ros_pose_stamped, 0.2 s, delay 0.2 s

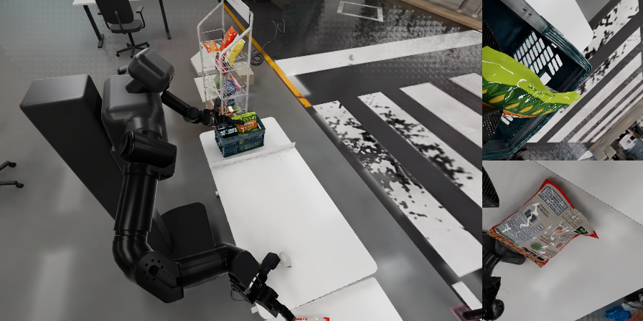R 281 -694 161, 41 -59 -69, 40 -57 72, 70. L 501 366 150, 89 -7 -44, 26 -72 65, 50. Camera 103 -732 1139, 22 61 -76, 94 -34 0
right_pose: {position: {x: 0.2815, y: -0.6940, z: 0.1612}, orientation: {x: 0.878, y: 0.276, z: 0.117, w: 0.374}}
right_gripper: {position: 0.0696}
left_pose: {position: {x: 0.5012, y: 0.3664, z: 0.1497}, orientation: {x: 0.794, y: 0.300, z: 0.478, w: 0.228}}
left_gripper: {position: 0.0497}

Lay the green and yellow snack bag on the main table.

right_pose: {position: {x: 0.2815, y: -0.6939, z: 0.1611}, orientation: {x: 0.878, y: 0.277, z: 0.117, w: 0.374}}
right_gripper: {position: 0.0702}
left_pose: {position: {x: 0.4979, y: 0.3678, z: 0.1574}, orientation: {x: 0.794, y: 0.300, z: 0.477, w: 0.228}}
left_gripper: {position: 0.0427}
